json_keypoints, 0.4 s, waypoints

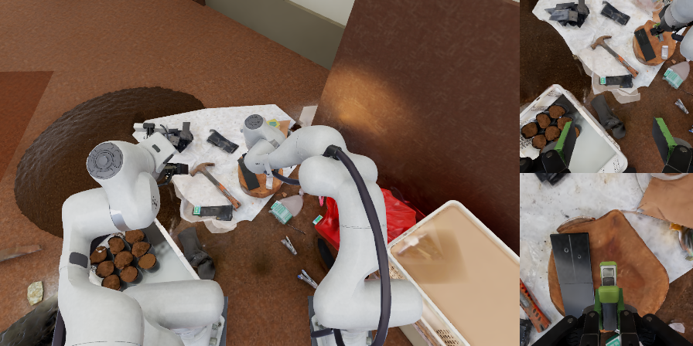R 683 34 144, 18 -1 -98, 32 -94 7, 16. L 353 286 590, 48 -2 -88, -2 -100 1, 88. Camera -130 7 1369, 52 1 -86, -1 -100 -2
{"right": {"points": [662.1, 36.1, 262.2, 677.4, 51.5, 142.8, 689.2, 17.1, 145.4]}, "left": {"points": [295.4, 289.1, 695.4, 352.2, 232.6, 591.1, 354.6, 340.1, 589.6]}}

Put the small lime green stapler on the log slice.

{"right": {"points": [692.5, 32.9, 218.1, 704.9, 42.7, 98.7, 711.7, 23.4, 99.6]}, "left": {"points": [295.4, 289.1, 695.4, 352.2, 232.6, 591.2, 354.7, 340.1, 589.7]}}
